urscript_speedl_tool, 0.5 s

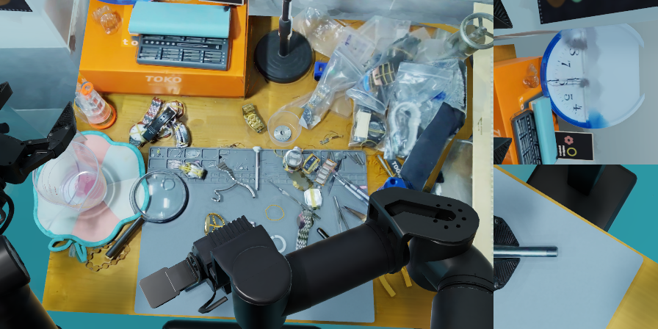R -67 968 68, -14 99 -8, -48 0 88, 12. L -326 748 345, 29 28 92, 95 2 -30, 103. Camera 987, 0 96 28, 100 0 0

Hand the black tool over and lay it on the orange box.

speedl(in_tool([0.022, 0.000, 0.002, 0.00, 0.00, 0.00]), a=5) # right
rq_move(255) # right
speedl(in_tool([0.000, 0.000, 0.000, 0.00, 0.00, 0.00]), a=5) # left
rq_move(98) # left
